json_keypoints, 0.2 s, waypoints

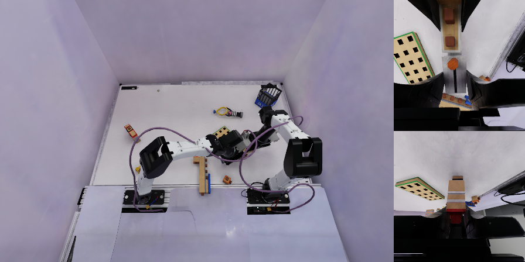R 228 -222 89, -11 25 -96, -93 -36 1, 31. L 188 -131 70, 21 -53 -82, -92 -38 1, 50. Camera -178 27 953, 51 1 -86, 0 -100 -2
{"right": {"points": [240.7, -251.7, 204.6, 251.5, -213.0, 88.7, 203.8, -231.4, 89.4]}, "left": {"points": [162.8, -66.8, 168.5, 156.0, -144.3, 70.7, 220.5, -117.4, 69.9]}}

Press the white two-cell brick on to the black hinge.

{"right": {"points": [245.5, -250.8, 195.8, 237.1, -217.7, 80.3, 218.5, -224.9, 81.3]}, "left": {"points": [161.3, -67.1, 168.0, 174.6, -136.9, 70.2, 200.8, -125.6, 69.9]}}
